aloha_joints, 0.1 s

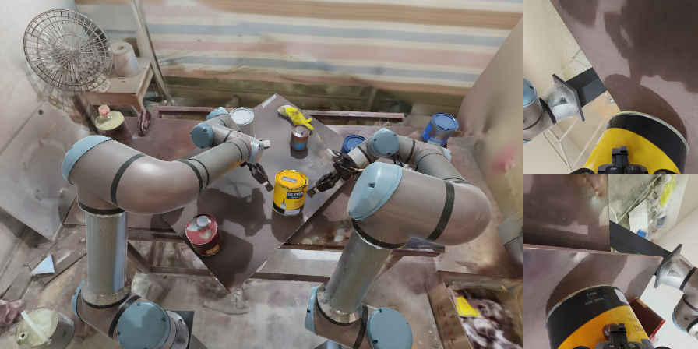R joints 71 -71 103 -71 -54 -99, 442 -151 151, -39 77 -50, -70 10 71, 0. L joints 65 -61 94 -94 -145 69, 460 -8 148, -60 -62 -50, 70 -10 -71, 0. Camera -122 34 1061, 57 -1 -82, 2 -100 3
[1.128, -1.068, 1.635, -1.637, -2.524, 1.207, 0.00, 1.237, -1.239, 1.800, -1.232, -0.938, -1.727, 0.00]

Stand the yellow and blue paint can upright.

[1.125, -1.068, 1.627, -1.636, -2.529, 1.205, 0.00, 1.235, -1.239, 1.794, -1.224, -0.937, -1.729, 0.00]
